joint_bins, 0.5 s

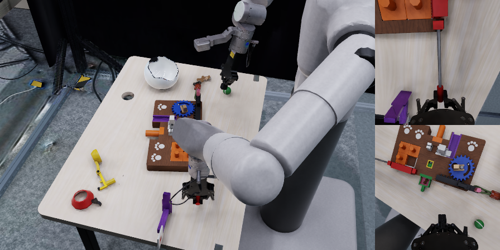R joints 49 58 -87 -125 106 38 -45, 281 -122 153, 21 28 -94, 51 -85 -14, 0. L joints -66 58 113 -106 -32 51 -24, 282 262 44, 1 0 -100, -98 -20 -1, 13. Camera 167 853 984, 17 -67 -72, -97 -24 0

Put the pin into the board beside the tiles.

128 128 128 128 128 128 128 0 131 118 123 131 122 136 131 33
